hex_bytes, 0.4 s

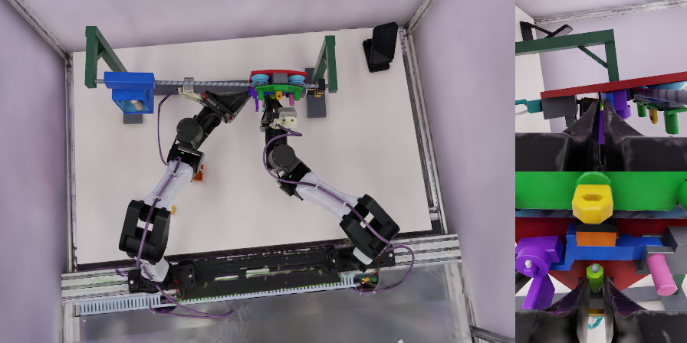R 48 1132 415, -3 -10 99, 99 13 4, 13. L -25 1115 422, 61 -8 79, 3 -99 -12, 2. Camera 1391, 1 98 19, 100 -1 0

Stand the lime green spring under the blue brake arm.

7FE7E580B824683810FFF800800800800800800F7E
